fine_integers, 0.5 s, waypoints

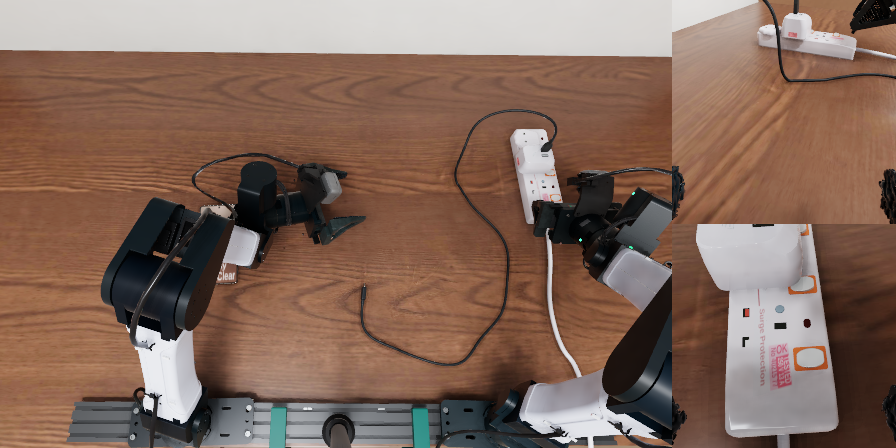R 374 -403 72, 74 1 -67, 0 -100 -1, 93. L 384 -4 76, 29 -93 -21, -95 -30 3, 93. Camera 54 29 802, 36 -1 -93, 1 -100 2
37444,-40311,7153,-28676,57,-12646,9320,38356,-414,7641,16172,-11512,12776,9320

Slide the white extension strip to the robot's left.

37959,-40303,7460,-28688,-146,-12784,9320,38241,-629,7546,16000,-11688,12744,9320
